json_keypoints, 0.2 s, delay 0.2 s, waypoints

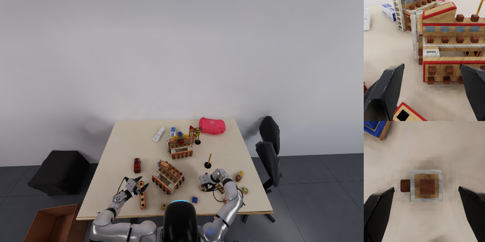R 291 -154 35, -13 48 -87, 96 28 1, 66. L 275 222 131, 76 -60 -26, -62 -79 0, 58. Camera -61 -8 1004, 70 1 -72, 2 -100 1
{"right": {"points": [306.6, -211.3, 138.8, 249.7, -165.7, 34.3, 332.2, -141.4, 35.4]}, "left": {"points": [183.9, 293.6, 162.2, 251.0, 191.3, 131.5, 299.1, 252.6, 131.2]}}

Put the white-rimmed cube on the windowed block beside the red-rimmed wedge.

{"right": {"points": [300.8, -205.4, 123.7, 241.0, -160.6, 20.2, 324.4, -135.2, 19.8]}, "left": {"points": [183.8, 292.6, 163.6, 250.7, 190.2, 132.2, 299.2, 252.5, 131.7]}}
